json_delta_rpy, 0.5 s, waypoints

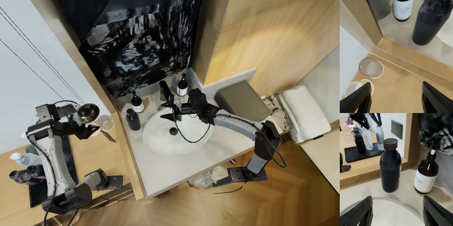R 292 55 164, 9 97 -24, 100 -9 2, 60. L 234 388 178, 49 -43 -76, -69 -72 -4, 59. Camera -102 46 889, 46 -3 -89, -6 -100 0

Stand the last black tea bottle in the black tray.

{"right": {"position": {"x": -11.4, "y": -10.8, "z": 11.6}, "rotation": {"roll": 0.8, "pitch": 1.6, "yaw": 1.5}}, "left": {"position": {"x": 25.0, "y": -62.3, "z": 11.3}, "rotation": {"roll": 5.8, "pitch": 5.8, "yaw": -10.9}, "grip": 0.61}}
